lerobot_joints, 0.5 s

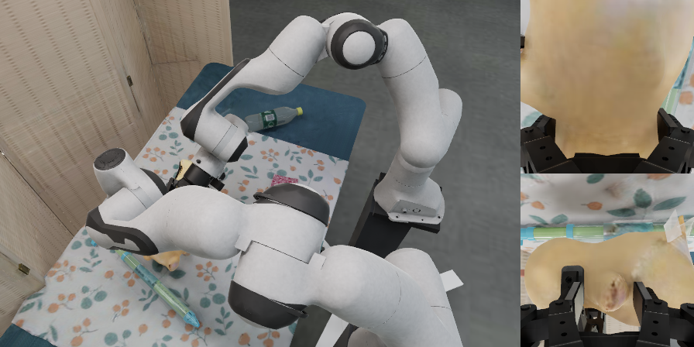R joints -13 40 39 -110 97 154 -11, 626 91 134, 34 83 -45, -92 39 1, 42. L joints 19 43 -33 -93 28 127 124, 681 151 109, 0 0 -100, 22 98 0, 73. Camera 220 535 1068, 18 -57 -80, -95 -30 0
{"right_j1.pos": -13.4, "right_j2.pos": 40.0, "right_j3.pos": 38.9, "right_j4.pos": -110.0, "right_j5.pos": 97.2, "right_j6.pos": 153.8, "right_j7.pos": -10.8, "right_grip.pos": 49, "left_j1.pos": 19.2, "left_j2.pos": 42.7, "left_j3.pos": -32.9, "left_j4.pos": -92.7, "left_j5.pos": 27.7, "left_j6.pos": 126.9, "left_j7.pos": 123.5, "left_grip.pos": 86}

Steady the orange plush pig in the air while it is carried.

{"right_j1.pos": -12.5, "right_j2.pos": 39.8, "right_j3.pos": 38.2, "right_j4.pos": -109.8, "right_j5.pos": 97.8, "right_j6.pos": 153.9, "right_j7.pos": -10.9, "right_grip.pos": 50, "left_j1.pos": 19.0, "left_j2.pos": 43.1, "left_j3.pos": -32.9, "left_j4.pos": -91.9, "left_j5.pos": 27.5, "left_j6.pos": 126.4, "left_j7.pos": 124.0, "left_grip.pos": 47}
